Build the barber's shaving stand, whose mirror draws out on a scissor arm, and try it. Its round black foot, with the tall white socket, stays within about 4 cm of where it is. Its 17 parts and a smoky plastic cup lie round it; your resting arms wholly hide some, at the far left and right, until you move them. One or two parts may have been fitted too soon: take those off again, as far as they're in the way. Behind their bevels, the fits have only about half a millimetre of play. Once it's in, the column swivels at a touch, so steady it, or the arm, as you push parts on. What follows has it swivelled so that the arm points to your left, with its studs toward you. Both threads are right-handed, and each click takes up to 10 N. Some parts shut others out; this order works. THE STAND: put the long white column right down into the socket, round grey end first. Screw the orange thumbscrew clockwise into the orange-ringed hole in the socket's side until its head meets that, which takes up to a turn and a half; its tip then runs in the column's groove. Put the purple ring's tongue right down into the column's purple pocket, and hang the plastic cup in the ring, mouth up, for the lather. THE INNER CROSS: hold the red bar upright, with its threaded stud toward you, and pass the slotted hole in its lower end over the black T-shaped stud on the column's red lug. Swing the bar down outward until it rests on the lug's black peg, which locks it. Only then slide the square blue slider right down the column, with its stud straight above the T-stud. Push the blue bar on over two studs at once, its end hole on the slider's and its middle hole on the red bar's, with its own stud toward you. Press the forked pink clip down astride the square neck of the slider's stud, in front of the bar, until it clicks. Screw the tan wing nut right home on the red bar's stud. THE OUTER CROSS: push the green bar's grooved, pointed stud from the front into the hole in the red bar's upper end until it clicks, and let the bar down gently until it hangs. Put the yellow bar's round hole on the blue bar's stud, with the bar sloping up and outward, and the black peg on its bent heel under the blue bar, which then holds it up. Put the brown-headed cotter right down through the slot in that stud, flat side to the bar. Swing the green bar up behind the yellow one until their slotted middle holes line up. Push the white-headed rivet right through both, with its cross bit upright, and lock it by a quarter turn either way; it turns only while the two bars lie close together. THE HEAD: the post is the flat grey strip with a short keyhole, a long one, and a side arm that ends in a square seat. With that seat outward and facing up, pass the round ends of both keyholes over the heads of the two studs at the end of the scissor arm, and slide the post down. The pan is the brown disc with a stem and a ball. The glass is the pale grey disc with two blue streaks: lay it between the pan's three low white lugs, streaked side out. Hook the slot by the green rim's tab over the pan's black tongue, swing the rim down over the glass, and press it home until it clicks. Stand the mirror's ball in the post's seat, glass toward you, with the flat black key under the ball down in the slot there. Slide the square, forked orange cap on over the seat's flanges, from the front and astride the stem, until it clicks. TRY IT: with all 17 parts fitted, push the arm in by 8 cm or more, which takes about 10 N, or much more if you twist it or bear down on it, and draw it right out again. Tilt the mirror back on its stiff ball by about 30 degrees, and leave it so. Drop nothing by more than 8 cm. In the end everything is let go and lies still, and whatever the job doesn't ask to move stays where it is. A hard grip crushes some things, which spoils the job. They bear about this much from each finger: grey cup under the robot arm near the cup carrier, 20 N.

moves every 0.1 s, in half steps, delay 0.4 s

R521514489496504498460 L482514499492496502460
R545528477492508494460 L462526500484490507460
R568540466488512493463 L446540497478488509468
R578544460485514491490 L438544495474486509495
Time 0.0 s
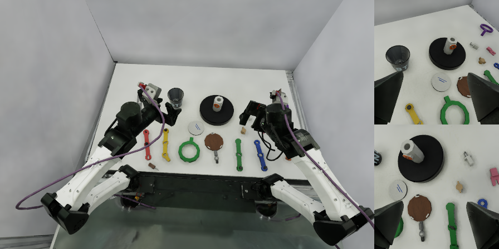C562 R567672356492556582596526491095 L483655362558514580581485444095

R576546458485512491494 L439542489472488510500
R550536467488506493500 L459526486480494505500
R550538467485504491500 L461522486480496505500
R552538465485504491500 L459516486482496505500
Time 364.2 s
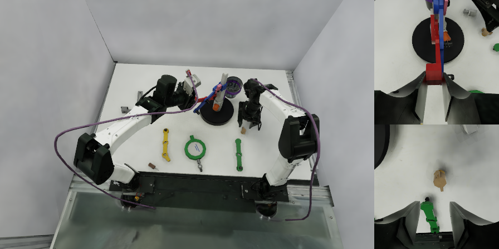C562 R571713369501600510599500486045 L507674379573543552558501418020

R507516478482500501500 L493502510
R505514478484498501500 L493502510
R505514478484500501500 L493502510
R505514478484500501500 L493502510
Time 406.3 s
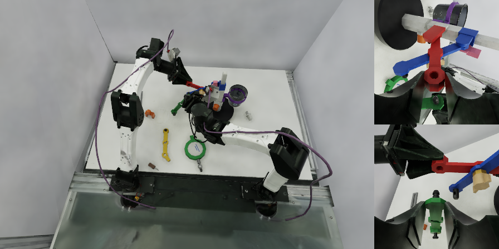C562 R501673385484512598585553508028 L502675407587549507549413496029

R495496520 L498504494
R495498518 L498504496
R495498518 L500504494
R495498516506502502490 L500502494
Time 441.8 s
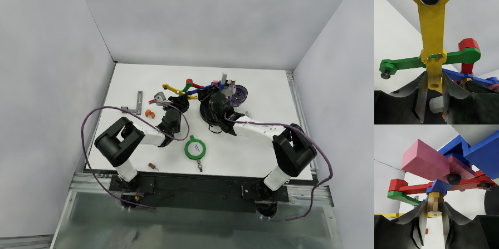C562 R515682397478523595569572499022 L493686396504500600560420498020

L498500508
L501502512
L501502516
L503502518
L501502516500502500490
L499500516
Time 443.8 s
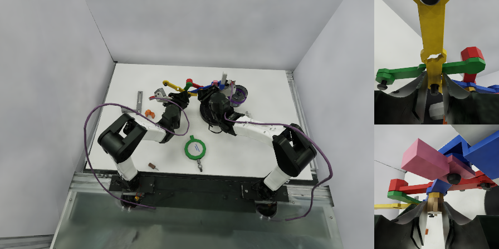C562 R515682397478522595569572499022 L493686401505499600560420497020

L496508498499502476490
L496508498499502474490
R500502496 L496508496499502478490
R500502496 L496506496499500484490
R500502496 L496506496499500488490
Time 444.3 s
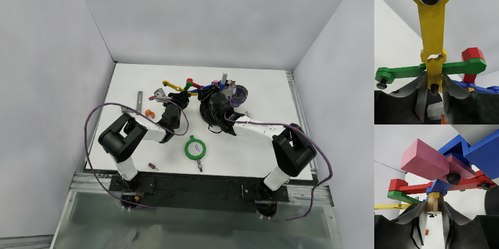C562 R516682397478522595569572499022 L493686401505499600557418496020

R500502496 L496506496500500492490
R500502496 L496506494500500492490
R500502496 L498506494500500492490
R500502496 L498506494500500494490
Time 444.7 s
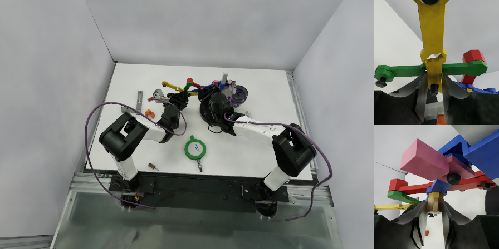C562 R516682397479522595569573499022 L493686402506499600551414496020

R500502496 L498506494500500494490
R500502496 L500504496500500498490
R500502496 L502502496500500502490
R498502496 L502502496500500500530
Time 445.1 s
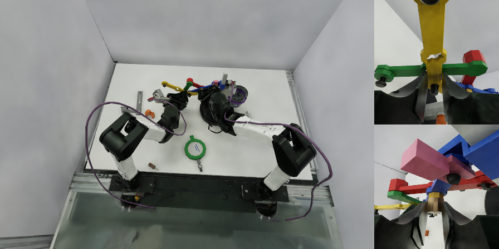C562 R516682397479522595569573499022 L493686402506499600550414496020

R500502496 L502502496500500500530
R500502496 L502502496500500500527
L502506496
L502508496
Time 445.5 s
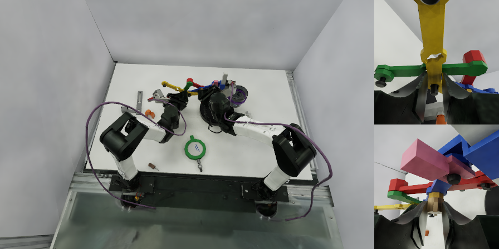C562 R516682397479522595569573499022 L493686402506498600550414496020

L502510496
L502510496
L502510496
L500510496
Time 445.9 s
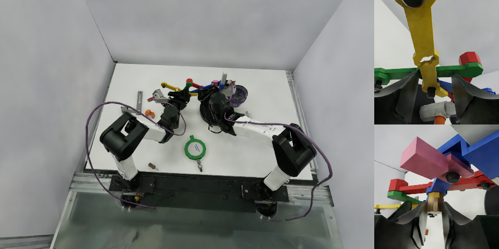C562 R515682397478522595569572499022 L493685402506497600549413495048

L500510496
L498508498
L498510498
L496510498
L498508498
L498508498
L498508498
L498508498
L498508498
L500504498
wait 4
L500498494
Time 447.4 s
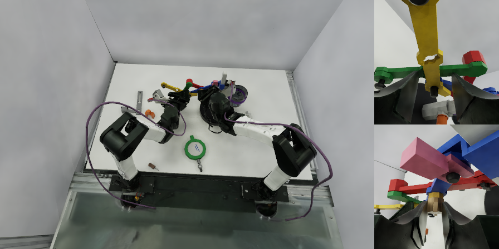C562 R515682397478523595569572499022 L493687401506499600550414496048

L499498486
L498498464
L499492444
L500482422
L497464414508498494500
L495458438510496491500
L480482469498496500492
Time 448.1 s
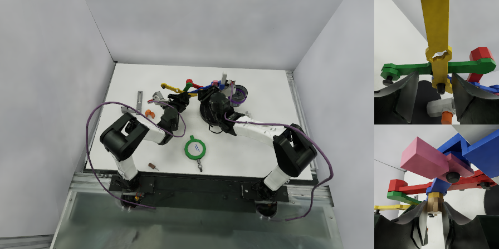C562 R515682397478523595570572499022 L492690399506502600552415498048

L464512494485496513492
L454542501471500524494
L446556503464502530500
L450564493458506528500
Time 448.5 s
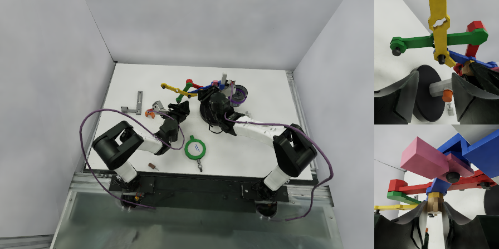C562 R515682397478523595570572499022 L493690387508502600553415498048

L453568481453508527500
L452564471451510525500
L450558467451508521500
L450550457451506515500
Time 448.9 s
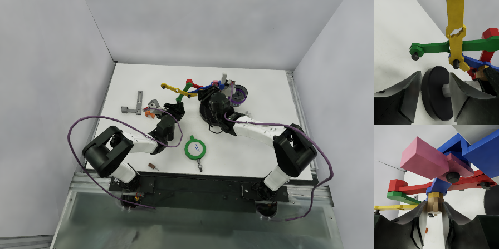C562 R515682397478523595570572499022 L486694387504514599561421509041

L451542451451506511500
L455532442450504507500
L453524441450504505500
L469514456464502500500
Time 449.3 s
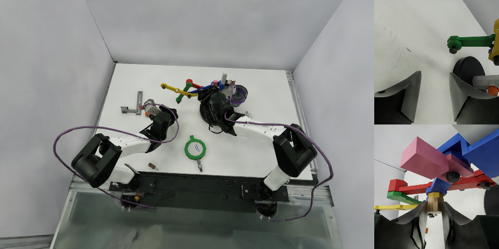C562 R515682397477523595570572499022 L476705383502537593572435525041

L471510448464500498500
L472508437462500496500
L479496453472498494500
L475490449469496492500
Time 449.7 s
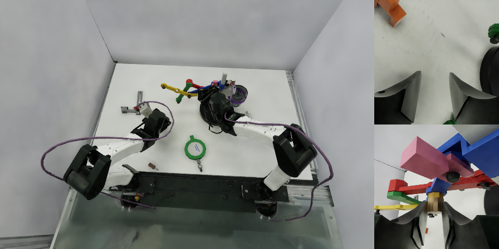C562 R515682397477523595570572499022 L467713375499559581576448538041

L473496439465496492500
L475494447469496492500
L476490437465494490500
L480488427463494488500
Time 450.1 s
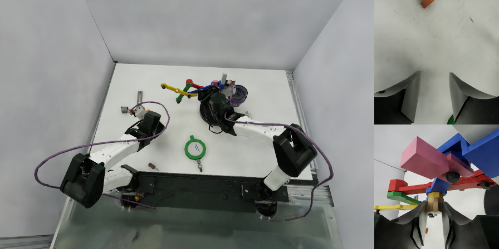C562 R515682397477523595570572499022 L462717366498573569577458547041

L484484437467494488500
L484486429465492486500
L484488421461492486500
L488488437467492488500
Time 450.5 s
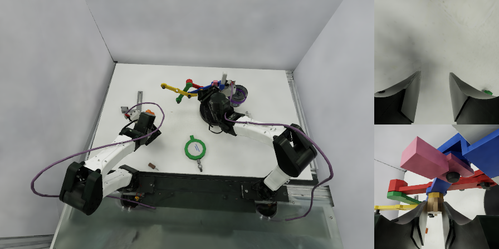C562 R515682397477523595570572499022 L456719356497584555575466556041

L492484430465492484500
L496480428463490482500
L499478444471492484500
L501480444469492484500
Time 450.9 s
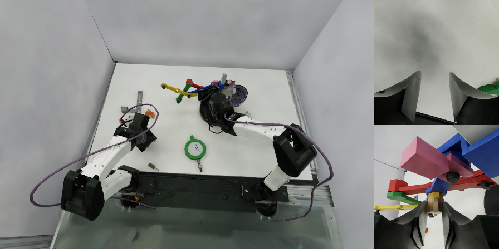C562 R515682397477523595570572499022 L453719347499591541572473564041

L505482446469494482500
L503482450471494482500
L507482454471492482500
L512482461473494481500
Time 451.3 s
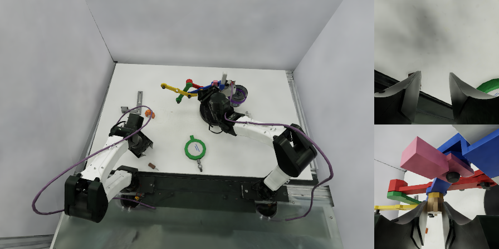C562 R515682397477523595570572499022 L450720336502598522566482573041

L514480467475494481500
L515480475479494483500
L515484481481492483500
L515488483479492483500
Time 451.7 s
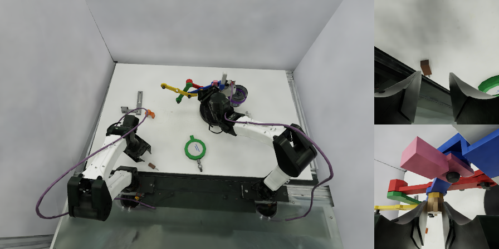C562 R515682397477523595570572499022 L449720329507599508561489579041

L515490485479490481500
L515492485479490481500
L513490489485494485500
L512488491491498488500
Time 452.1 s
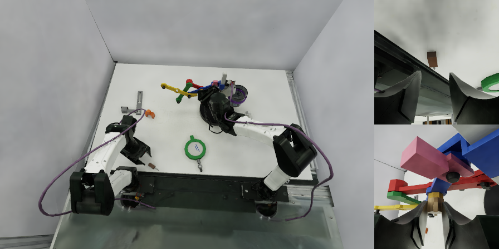C562 R515682397477523595570572499022 L450720325513599497557495582041

L512488493494500492500
L510486493496500492500
L508488494496498494500
L508488494496498494500
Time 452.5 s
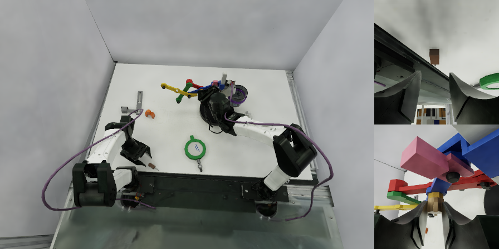C562 R515682397477523595570572499022 L451721323518598489553499585041

L506488496496500494500
L504490500
L502492504
L500496504
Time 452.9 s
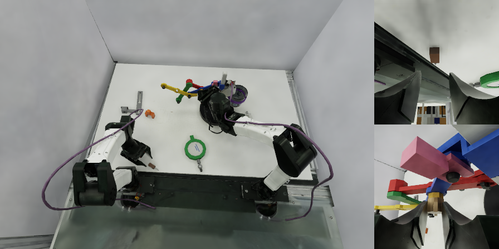C562 R515682397477523595570572499022 L451720323520597488553499585041

hold
hold
hold
L504520500
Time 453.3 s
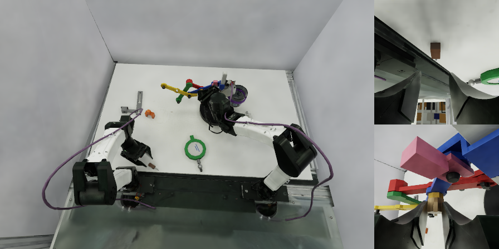C562 R515682397477523595570572499022 L452719322522597487553500585041

L508534498
L510546497502498502500
L512552491
L512548491
L510542495
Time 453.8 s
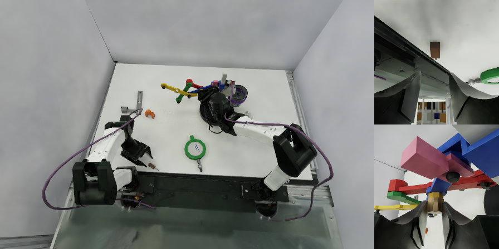C562 R515682397477523595570572499022 L452719322522597487553499585041

L508534498
L508530498
L508530496
L508532492
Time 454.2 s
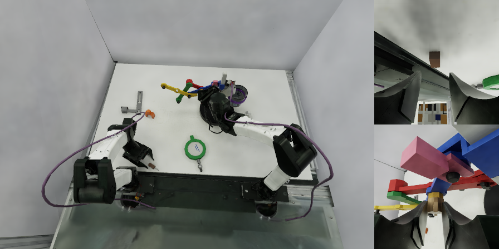C562 R515682397477523595570572499022 L453724322522597487554499584041

L507534490
L505528490
L506522492
L504516492
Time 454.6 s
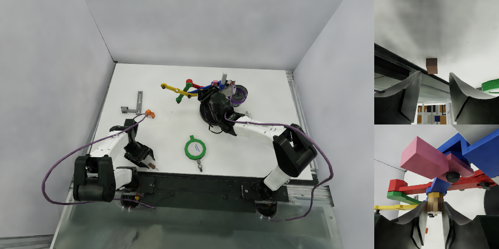C562 R515682397477523595570572499022 L454727322522597488553498585041

L503514490
L503514488
L503514488
L503512490
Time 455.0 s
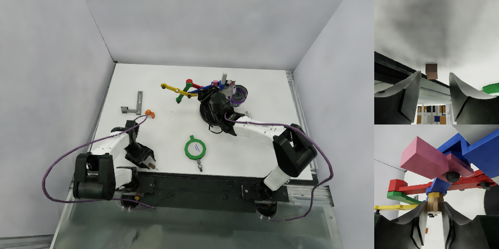C562 R515682397477523595570572499022 L454729322522597488553498585041

L502506496
hold
hold
L500500498500500500460
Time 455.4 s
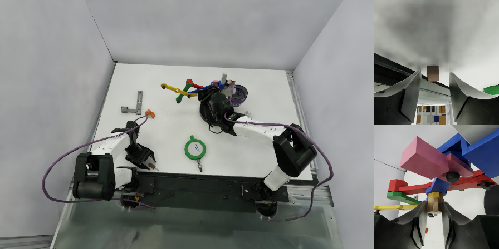C562 R515682397478523595570572499022 L454730321522597488552499585041

L500500498500500500460
L500500498500502500473
L500500500500502500486
L500500498500502500486
